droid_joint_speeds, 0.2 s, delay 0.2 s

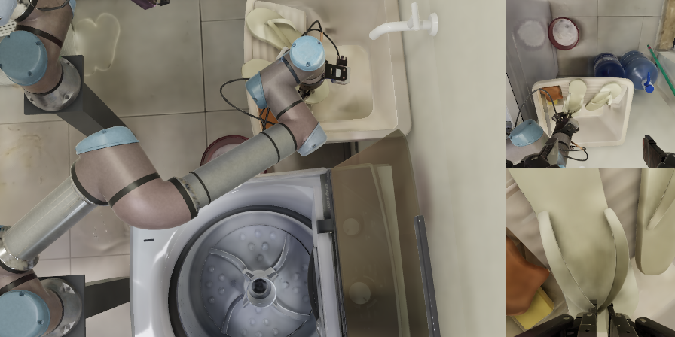R joints 120 -27 43 -115 -92 68, 711 252 710, 15 4 -99, 60 79 12, 12. L joints 72 -127 112 -103 -80 -15, 377 362 1133, 51 1 -86, 0 100 1, 88. Camera 523 -193 2177, 1 15 -99, 100 -6 0

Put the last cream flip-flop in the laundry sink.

[0.00, -0.01, 0.02, -0.01, 0.00, 0.00, 1.00, 0.00, 0.00, 0.00, 0.00, 0.00, 0.00, 0.00]
